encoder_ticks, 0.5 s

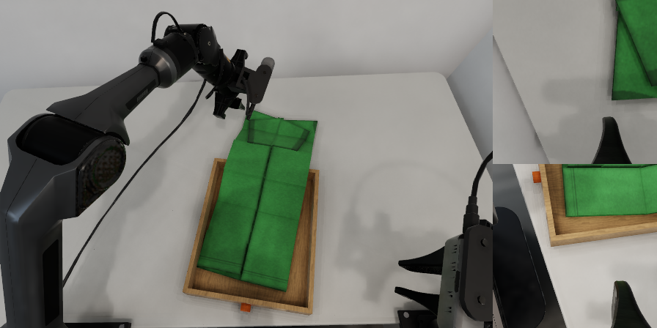R joints 24 28 -35 22 74 -50, 72 -176 223, 29 50 -82, 93 -36 11, 25. L joints -26 133 -112 -14 51 97, 489 20 90, 28 -30 -91, -84 38 -38, 35. Camera 17 6 621, 49 2 -87, -3 -100 -4
2322,2370,1646,2301,2890,1479,25,1756,3558,770,1894,2626,3154,35

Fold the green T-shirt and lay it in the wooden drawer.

2322,2370,1646,2301,2890,1479,26,1742,3592,721,1887,2644,3192,35
